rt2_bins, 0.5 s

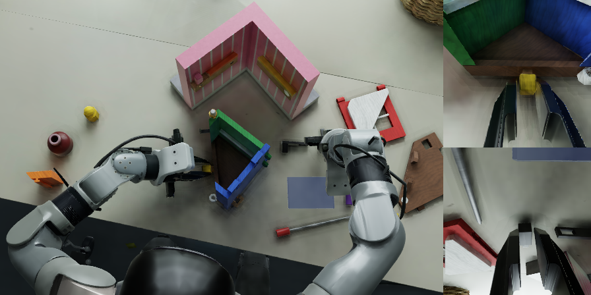R 362 -189 16, 25 7 -97, -24 97 0, 13. L 262 37 24, 26 -82 -50, -95 -30 0, 16. Camera 77 -32 936, 25 5 -97, 20 -98 0

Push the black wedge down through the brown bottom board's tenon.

0 117 136 150 151 149 102 255 128 128 128 128 128 128 255
